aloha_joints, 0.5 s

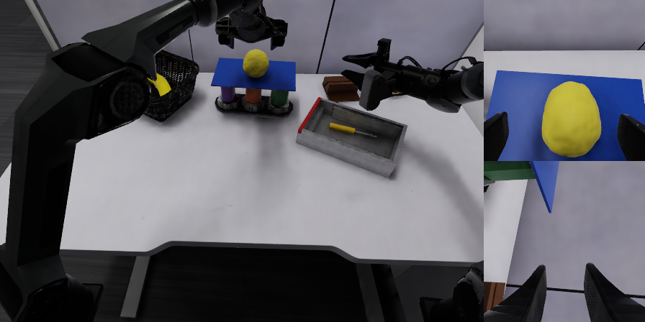R joints -5 124 -71 -67 -59 -49, 516 -204 155, 67 72 -18, 16 9 98, 29. L joints -37 128 -126 26 60 -38, 526 25 205, 64 -2 -77, -3 -100 0, 84. Camera -93 16 536, 63 4 -77, 5 -100 -1
[-0.644, 2.227, -2.202, 0.447, 1.049, -0.655, 0.84, -0.087, 2.162, -1.241, -1.176, -1.028, -0.848, 0.29]

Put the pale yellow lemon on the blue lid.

[-0.655, 2.180, -2.182, 0.441, 1.074, -0.645, 0.85, -0.089, 2.162, -1.245, -1.178, -1.034, -0.853, 0.30]
